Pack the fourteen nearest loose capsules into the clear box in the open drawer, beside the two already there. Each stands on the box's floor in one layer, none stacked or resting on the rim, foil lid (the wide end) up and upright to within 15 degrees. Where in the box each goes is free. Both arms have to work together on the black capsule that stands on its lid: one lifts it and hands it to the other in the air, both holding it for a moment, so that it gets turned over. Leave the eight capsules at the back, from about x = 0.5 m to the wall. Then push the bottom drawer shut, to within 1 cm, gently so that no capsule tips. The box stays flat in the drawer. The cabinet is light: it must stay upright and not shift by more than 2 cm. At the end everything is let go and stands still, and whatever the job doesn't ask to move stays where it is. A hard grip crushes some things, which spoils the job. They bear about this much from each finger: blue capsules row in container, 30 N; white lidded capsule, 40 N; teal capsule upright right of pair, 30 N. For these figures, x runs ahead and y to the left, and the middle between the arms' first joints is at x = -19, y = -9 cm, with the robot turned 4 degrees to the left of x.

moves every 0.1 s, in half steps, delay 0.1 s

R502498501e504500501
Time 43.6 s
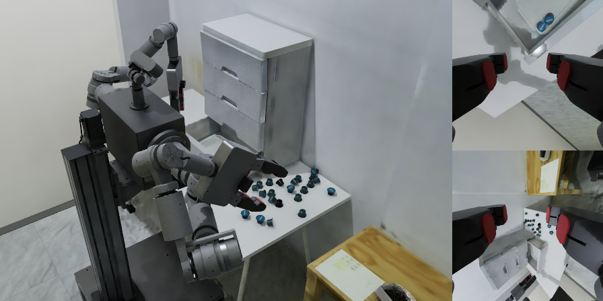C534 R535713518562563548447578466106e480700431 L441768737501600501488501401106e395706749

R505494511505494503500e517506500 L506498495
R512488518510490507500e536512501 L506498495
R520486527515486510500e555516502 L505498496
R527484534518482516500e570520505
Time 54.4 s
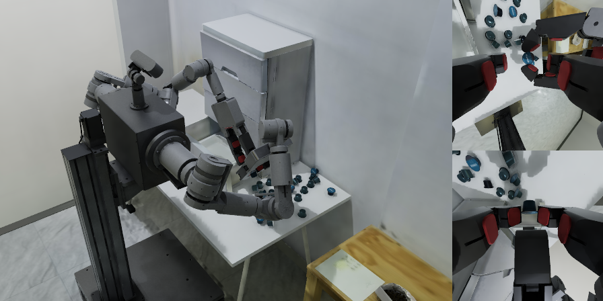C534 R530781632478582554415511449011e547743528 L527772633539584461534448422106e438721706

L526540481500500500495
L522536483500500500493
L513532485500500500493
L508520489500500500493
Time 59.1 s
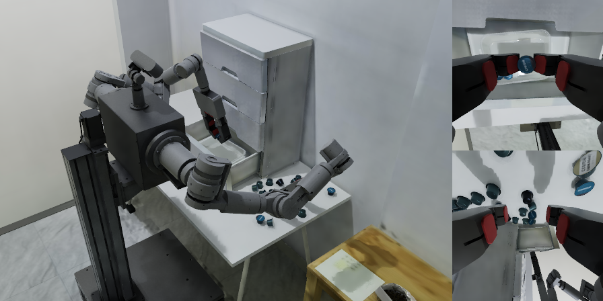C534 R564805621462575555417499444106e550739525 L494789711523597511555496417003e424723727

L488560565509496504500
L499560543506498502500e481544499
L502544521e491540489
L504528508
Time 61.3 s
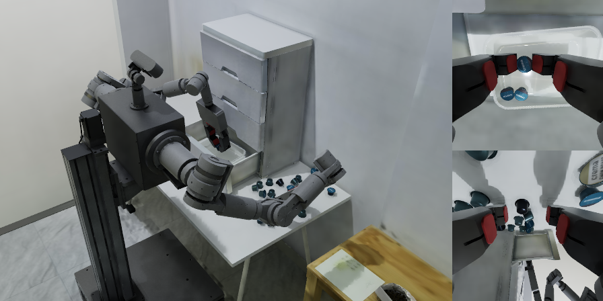C534 R559817622462575555417499444106e546746523 L495811723519597515556502417003e418736725

R500502500502500501495 L500498500500500500525e501510491
R499502502500502500492 L500498500500500500511e503510490
R499500502500502500492 L500498500500500500512
R499502502500500500492 L500494500500500500525
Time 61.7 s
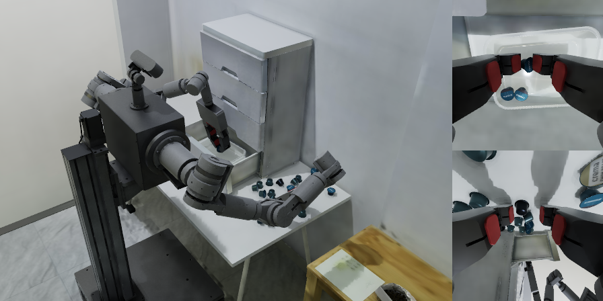C534 R559818622462575555417499444094e546747523 L495811723519597515556502417046e418737724

R499502502500500500492 L497492498
R499502502500500500492 L495482497498500499506
R498504503500500500492 L493472495500500500515
R498504503500500500492 L491452491
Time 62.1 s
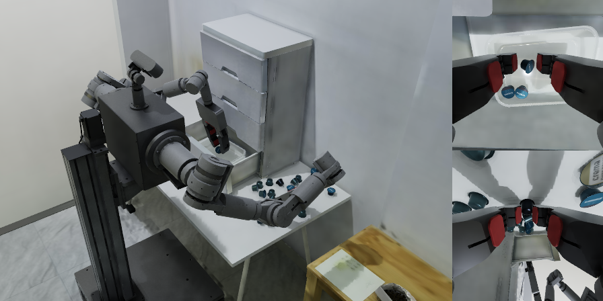C534 R559818622462575555417498444062e546747523 L494808723518597515556502417051e419735725

R498504503500500500492 L487440494500498500505
R498504503500500500492 L485420490498500499522
R499504504500500500492 L480406486
R500504503500502500492 L484400474500502500518
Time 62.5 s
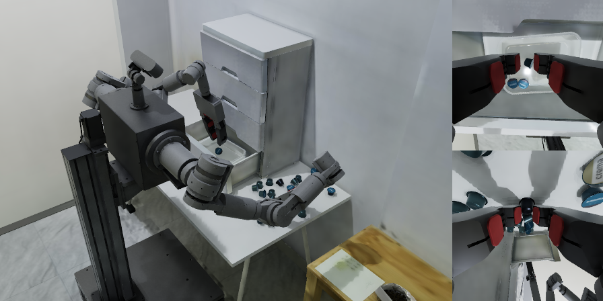C534 R558819623462575554417498444017e545747523 L491792721518597515557502418062e424728724

R499502502500502500495 L487400466499502502509
R497502500500500500495 L487408456499502502528
R500502500500500500496 L485416452499502502534e527430490
R501494498 L486438458499504502523e516438499
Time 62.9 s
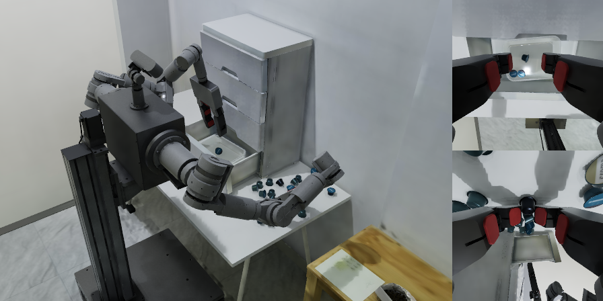C534 R559819623462575555417499444003e545747524 L489773712518597514555502417094e430717721

R502488497 L488454465500504500514
R505474493500500500506 L492476477500502500505
R506464487 L496488488e497476508
R509458487 L501496496e491478516
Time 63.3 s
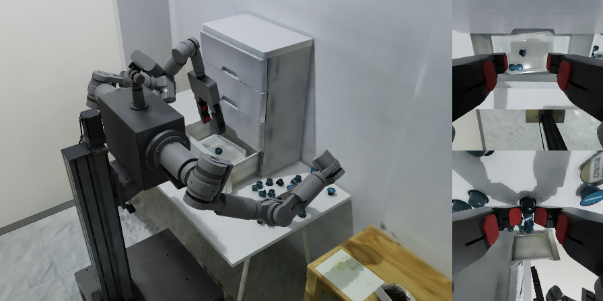C534 R559815622462575555417499444003e546746523 L487767706518597513554502416106e432709721

R510458485 L500498500
R507470490
R503482495
R501492498
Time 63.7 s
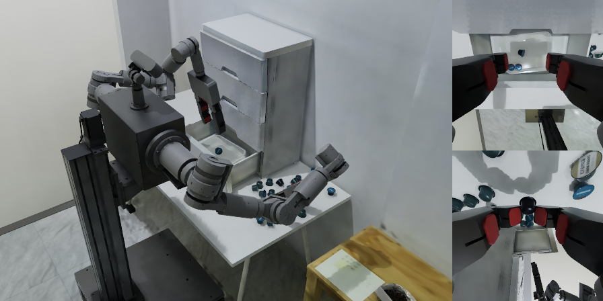C534 R561809620462575555417499444003e548743522 L487767706518597513554502416106e431707722

Le498494503
Le497494505
hold
hold
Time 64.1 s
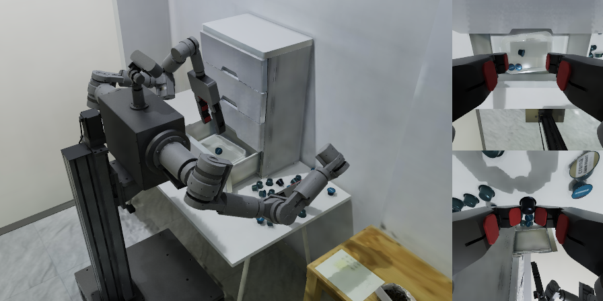C534 R561808620462575555417499444003e548743522 L487767706518597513554502416106e431707723

hold
L502508501499502502495
L504516505500504503495
L505536513500510503495
L506552519499514504495
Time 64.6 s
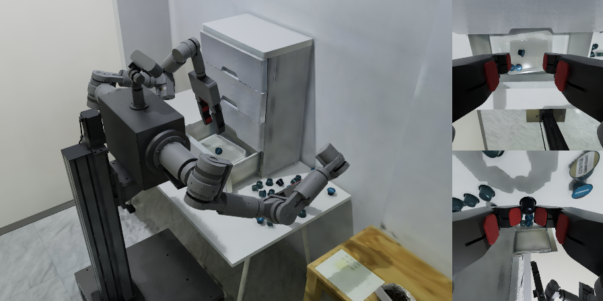C534 R561808620462575555417499444003e548743522 L488769707517598513552502414095e430708723

L507566525500516507495
L510572527500518510495
L510574527499518509495
L510574527500518507500
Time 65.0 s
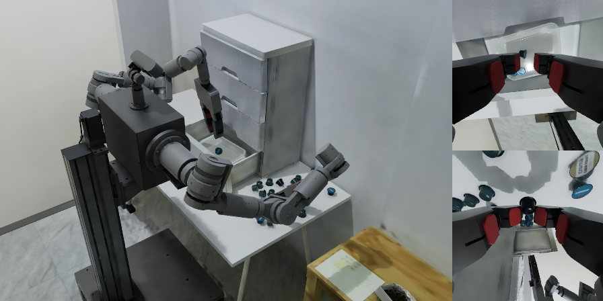C534 R561808620462575555417499444003e548743522 L490784713513599510539504408084e427715726

L509574526500518507495e492546494
L508570523500516507495e495546489
L505564521499510504495
L506556512500508500495
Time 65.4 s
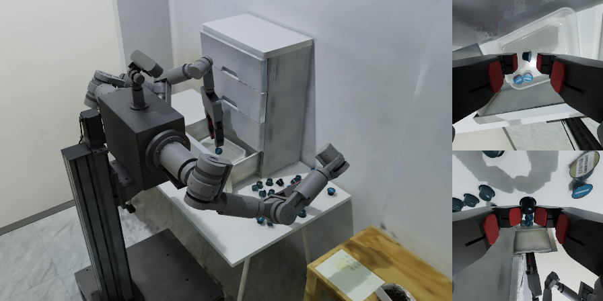C534 R561808620462575555417499444003e548743522 L491799718509599509528506404082e424722726

L505544506501504498495
L504534505
L503528502504500498495e495530489
L502524504504500498495e496532488
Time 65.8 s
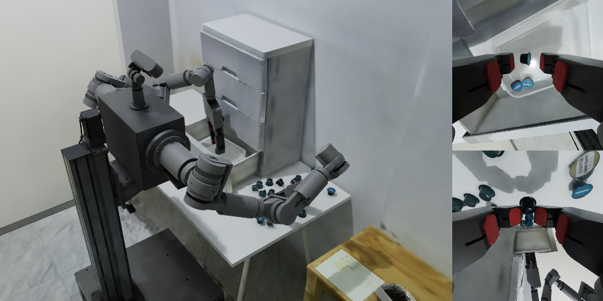C534 R561808620462575555417499444003e548743522 L492806719510599510527507404074e423727726

L500524503501500498495
L502524501
L503520502501500498495
L503518500501500498495
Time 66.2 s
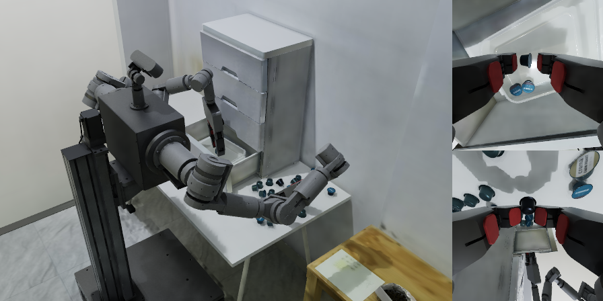C534 R561808620462575555417499444003e548743522 L492811719511599511526507404058e422732725

L502514501501500498496
L500508503501500498495e500516490
L500504503500500500495e501512491
L500502500500498500495
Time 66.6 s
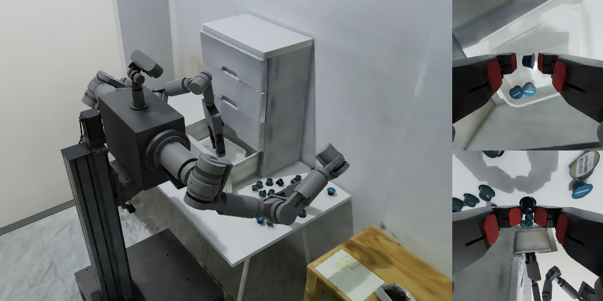C534 R561808620462575555417499444003e548743522 L492813720512598512527509404030e420734724

L500500500500500500495
L500500500500500500495
L500500500500500500495
L500500500500500500495
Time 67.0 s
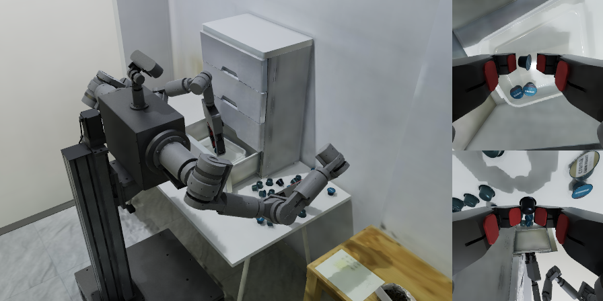C534 R561808620462575555417499444003e548743522 L492813720512598512527508404025e421735724

L500500500500500500495
L500500500500500500495
L501496498500500500495
L503498492
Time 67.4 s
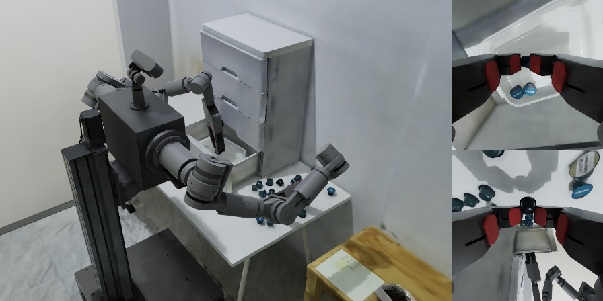C534 R561808620462575555417499444003e548743522 L492812720512598512527509404008e421734724

L501498496
hold
hold
hold
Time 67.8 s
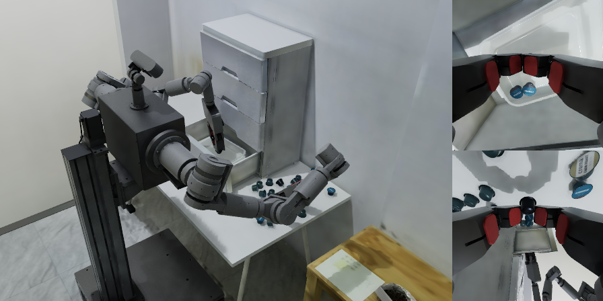C534 R561808620462575555417499444003e548743522 L493812720513598512527509404002e421734724

hold
hold
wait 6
L500492500
L500486500
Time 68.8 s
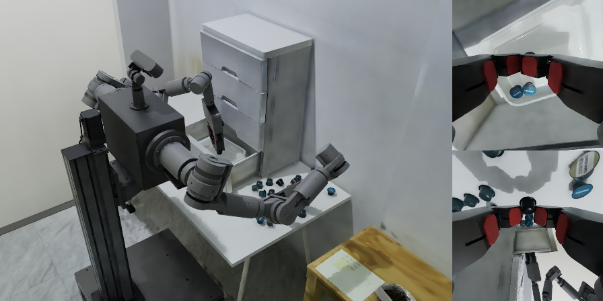C534 R561808620462575555417499444003e548743522 L492812720512599512526508404001e421734724

L498476499499500502500
L497468498498500503500
L496462495498500503500
L496460495498500503500
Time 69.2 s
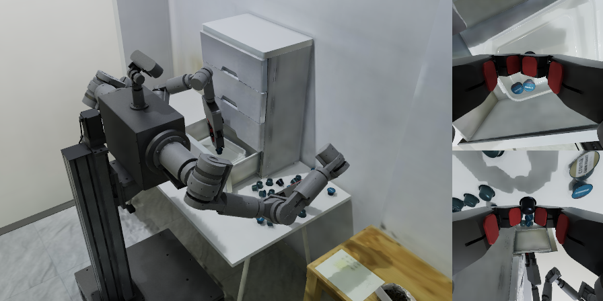C534 R561808620462575555417499444003e548743522 L492806719510599511527508404001e423730724

L498462496496500502500
L497466498
L498476499499500502500
L498486499
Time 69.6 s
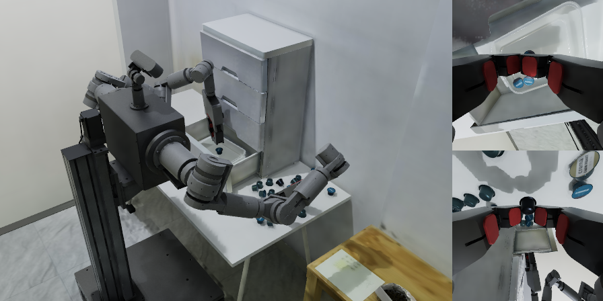C534 R561808620462575555417499444003e548743522 L491800719509599509527506404001e425726724

L500494500
Le506504492
Le504504491
hold
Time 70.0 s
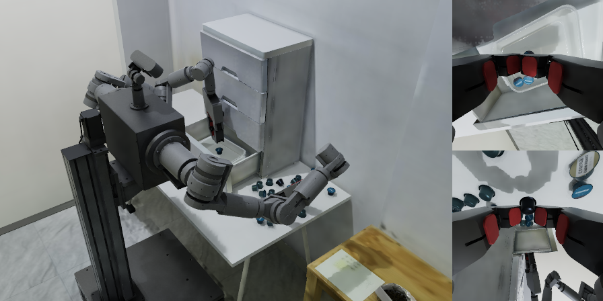C534 R561808620462575555417499444003e548743522 L491799718509599509527506404001e426725723

hold
hold
L498492499499500502540
L498484499499500502540
L496464495501498498540
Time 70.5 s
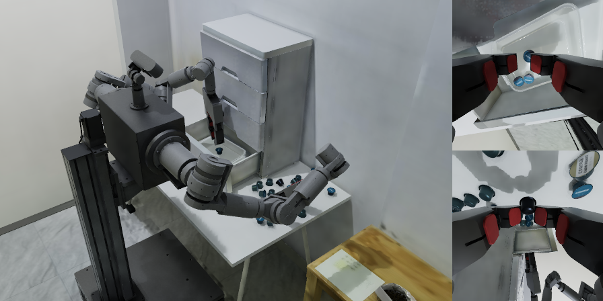C534 R561808620462575555417499444003e548743522 L491797718508599508527506404047e427724722

L495448489500494497540
L494436481501488496540
L491428474501482491530
L490424469501478488515
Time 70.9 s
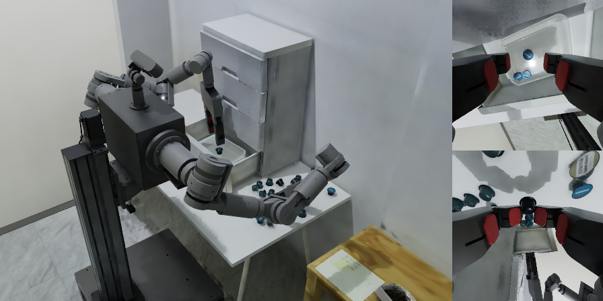C534 R561808620462575555417499444003e548743522 L489785715511599510535506407104e430720721

L489424467500474490500
L490430469501476491500e512454496
L494436471501478491500e507448507
L495456479500486493500
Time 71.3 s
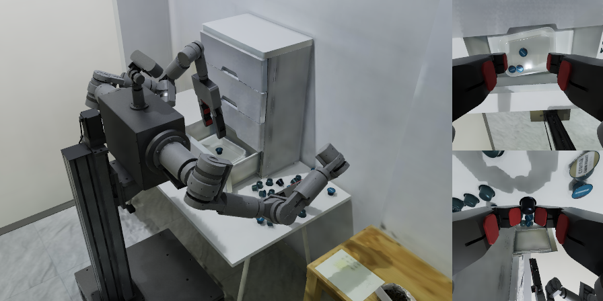C534 R561808620462575555417499444003e548743522 L488770707516598512551502414106e433714718

L496472488501492496500
L497488493e496482509
L500496497e494486513
hold
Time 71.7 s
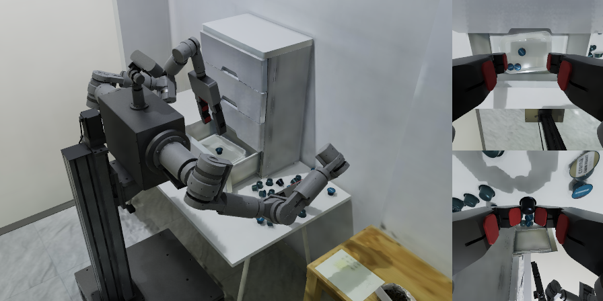C534 R561808620462575555417499444003e548743522 L488767705518598513554502416106e433709719

hold
hold
R498492499499504504508 L503500495497500498500
R497486498499510509500 L507502490494500498500
R488476499491528526500 L516502474489502495500
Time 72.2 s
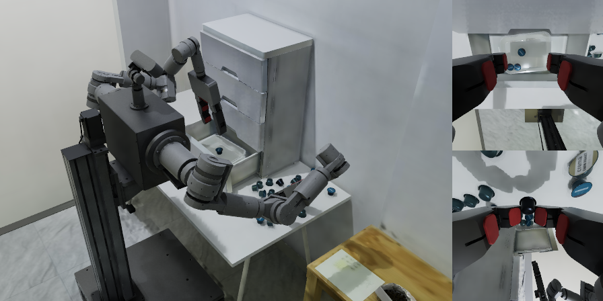C534 R561807620462574555416497446003e548743521 L488767705519597513554501416106e432709720

R481468499486546544500 L523504457483504493500e486504520
R472468498480560562500 L532508442476506488500e481514523
R470470498478568573500 L537510431472506488500
R467470498474568577500 L540510423469508485500
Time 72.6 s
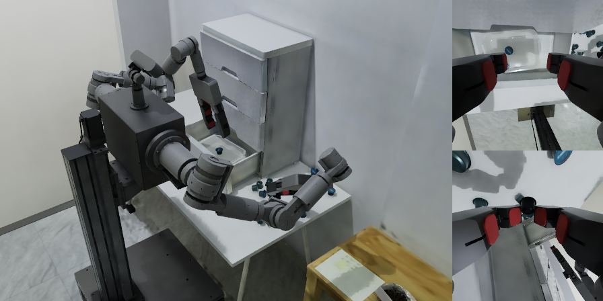C534 R556799620458565563412454488003e546747517 L494768694526596496551483416106e429713723

R468472497473566579500 L542510420469508485500
R467472498471562582500 L542510420468508487500
R468472497471558585500 L542508420466508486500
R468470497470554587500 L541502421467506484500
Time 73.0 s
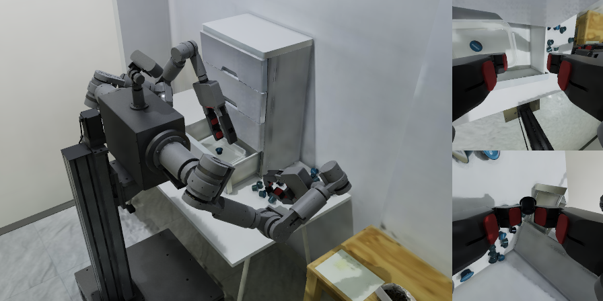C534 R550794620454554571451418530003e542753511 L502770679534591475544461419106e426723723

R468472497469552588500 L540498420469506485500
R467470498468548590500 L536492418469508485500
R465470497468544593500 L536486418468508487500
R467470498467540594500 L535482419469506488500
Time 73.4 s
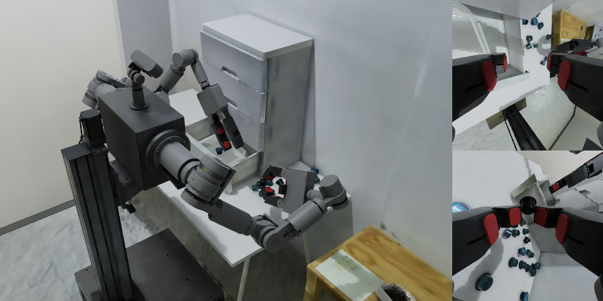C534 R542787619451538578533425557003e536759505 L511769661542576451533437430106e422736720

R467472498467536594500 L534480421472506488500
R466474503469530588500 L530490426476506488500
R464476509471526585500 L530496433480504491500
R464488526480516559500 L524504449485502494500
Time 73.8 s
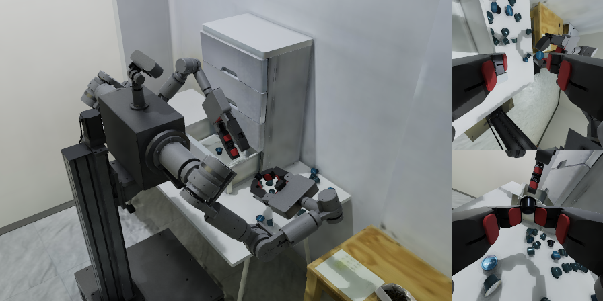C534 R535782620450524583581478555003e530764502 L518766645545563437525423441106e420745715

R463500538489508536500 L521508461491502496500
R473502535496504517500 L513508478e494504505
R481504526 L508506489e494496515
R490504515 L503504495
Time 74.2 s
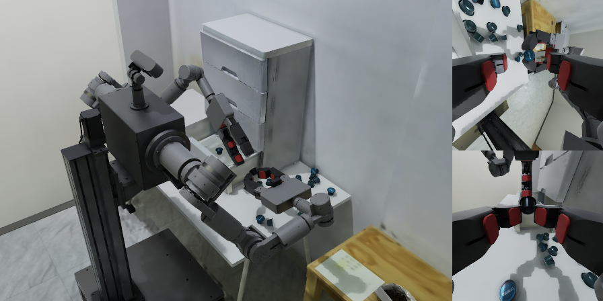C534 R530782626450520584585494552003e526767502 L521767638546559433522420445106e420748712

R497502505
hold
hold
R500500500500500500505 L503504495
L509508491
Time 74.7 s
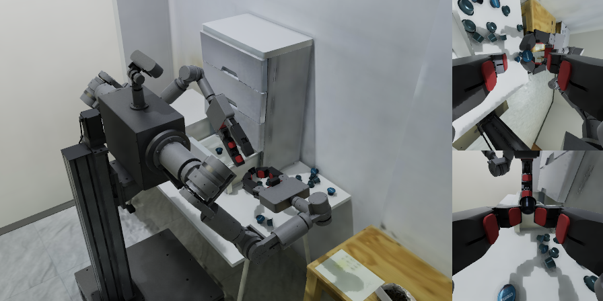C534 R529782627450520584585494552003e525767503 L522768639546559434522420444106e420748712

L517516483
L526524474
L528528468e505498496
L527528465e504496501
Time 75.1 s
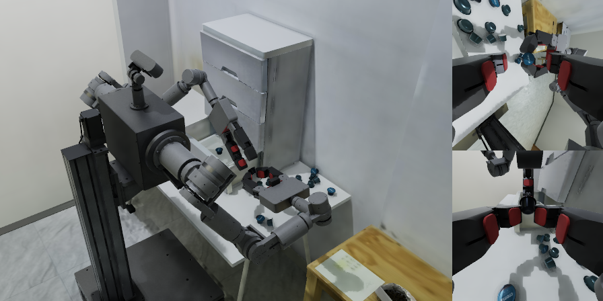C534 R529782627450520584585494552003e525767503 L526772634546559434522420444106e421748710

L522522466
L519522477
L513516485500500500495
L507508490500500500495e500492510
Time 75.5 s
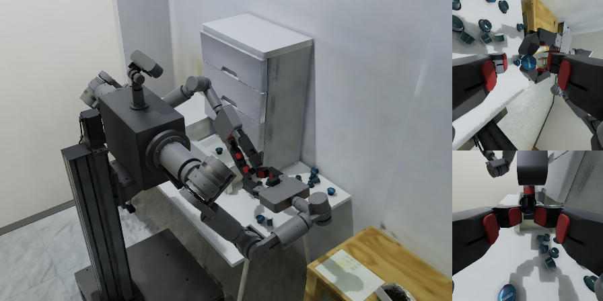C534 R529782627450520584585494552003e525767503 L530777629546559434523420444090e421748710

L503504495500500500489e497490518
L502502497500500500489
L500502500500500500489
L500500500500500500489
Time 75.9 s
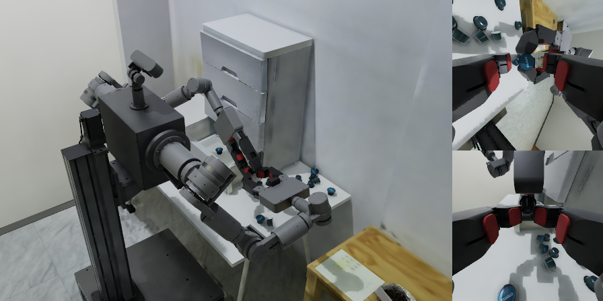C534 R529782627450520584585494552003e525768503 L530777627546559434522420444045e422747711

L501502498500500500489
L502502497500500500489e498492513
L503504495500500500489e498490516
L503504495500500500489
